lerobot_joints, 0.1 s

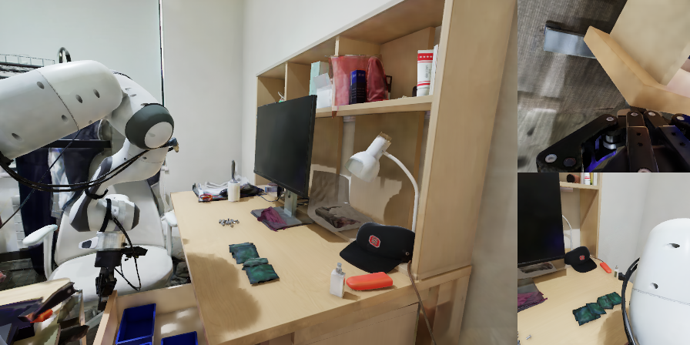R joints 7 62 39 -122 -60 127 -95, 219 302 -159, -22 -39 -90, 22 -91 34, 0. Camera 191 -551 390, 58 80 -16, 81 -59 2
{"j1.pos": 7.5, "j2.pos": 61.9, "j3.pos": 39.3, "j4.pos": -121.5, "j5.pos": -59.8, "j6.pos": 126.8, "j7.pos": -95.1, "grip.pos": 0}

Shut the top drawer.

{"j1.pos": 9.0, "j2.pos": 61.2, "j3.pos": 37.6, "j4.pos": -116.2, "j5.pos": -64.4, "j6.pos": 119.3, "j7.pos": -107.4, "grip.pos": 0}
